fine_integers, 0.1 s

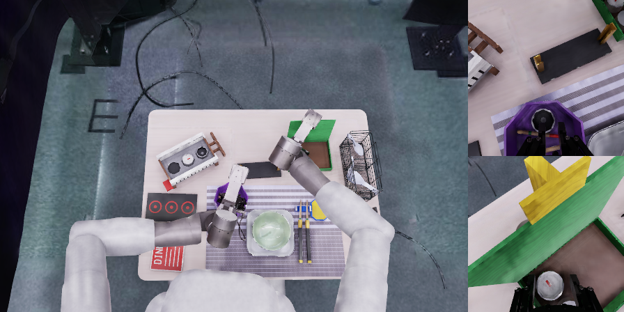R 566 -254 31, 41 -29 -86, -60 -80 -1, 47. L 386 -34 66, 54 -19 -82, -33 -94 0, 16. Camera 74 -17 1281, 35 -1 -94, -1 -100 1
56600,-25401,3051,27421,-9151,7484,4717,38625,-3426,6570,28680,-4951,8942,1638

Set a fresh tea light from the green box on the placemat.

56498,-25377,2870,27452,-9119,7497,4811,38625,-3440,6555,28682,-4954,8942,1768
